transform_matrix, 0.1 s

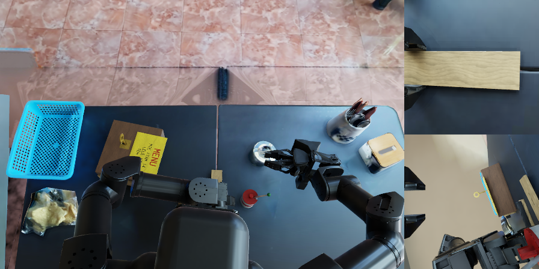R 427 -214 201, 6 100 -1, -94 6 34, 29. L 291 -45 14, 7 -1 -100, -3 100 -1, 43. Camera 40 -1 1257, 40 2 -92, 8 -100 1
right matrix: -0.340 -0.939 0.058 0.427 0.014 0.057 0.998 -0.214 -0.940 0.341 -0.006 0.201; gripper: 0.029
left matrix: -0.997 -0.033 0.070 0.291 -0.034 0.999 -0.007 -0.045 -0.070 -0.010 -0.998 0.014; gripper: 0.043

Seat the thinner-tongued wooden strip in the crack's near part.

right matrix: -0.340 -0.938 0.059 0.426 0.014 0.058 0.998 -0.214 -0.940 0.341 -0.006 0.201; gripper: 0.030
left matrix: -0.997 -0.031 0.068 0.289 -0.032 0.999 -0.005 -0.044 -0.067 -0.007 -0.998 0.013; gripper: 0.000
